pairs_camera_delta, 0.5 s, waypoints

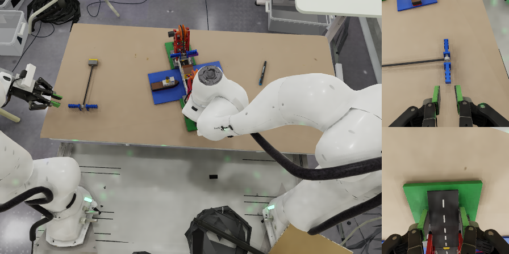R 32 -43 1162, -6 30 95, -97 20 -13, 44. L -514 -100 1144, 75 30 59, -1 90 -44, 23. Camera 1051, 2 -44 -90

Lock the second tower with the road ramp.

R: position x=+0 y=+1 z=+2 rotation rx=+0.1 ry=-0.1 rz=+0.0 grip=+12 | L: position x=+0 y=+0 z=+0 grip=-1
